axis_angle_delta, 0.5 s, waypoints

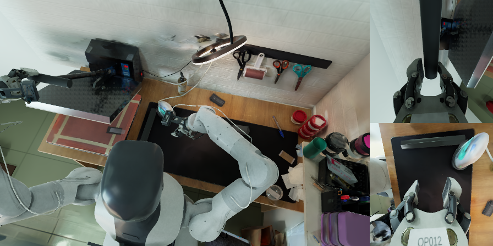R 387 -10 160, 3 58 -81, 100 -7 -1, 61. L 304 483 543, 86 -24 -45, -47 -4 -88, 35. Camera -55 -176 1234, 41 11 -91, 25 -97 0

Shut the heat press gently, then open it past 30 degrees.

right position: 0.0 0.0 0.0; rotation: -0.83 -0.11 0.54 0.2; gripper: 6.0
left position: 6.3 0.5 5.4; rotation: 0.28 0.95 0.10 4.1; gripper: 0.0
